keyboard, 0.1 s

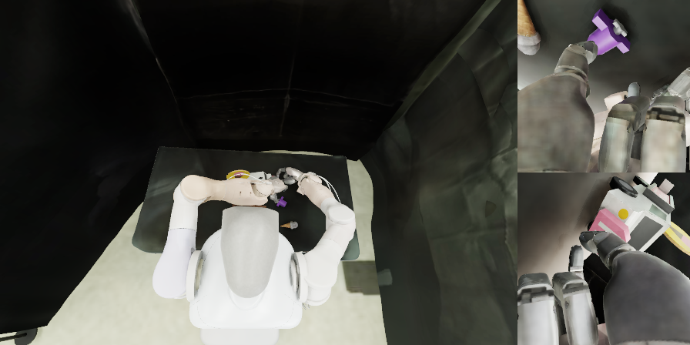R 132 1188 539, -78 62 -10, -2 -19 -98, 6, tips -39 -90 193, -38 -101 192, -22 -78 98, -3 -80 91, 16 -86 80. L 135 1136 418, 13 99 -4, 52 -4 85, 59, tips -51 64 198, -50 135 199, -25 79 97, -3 80 94, 15 86 83. Camera 1219, 2 90 44, 100 -2 0

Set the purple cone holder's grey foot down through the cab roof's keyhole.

L> d5 f9 s5 k1 e1 x1
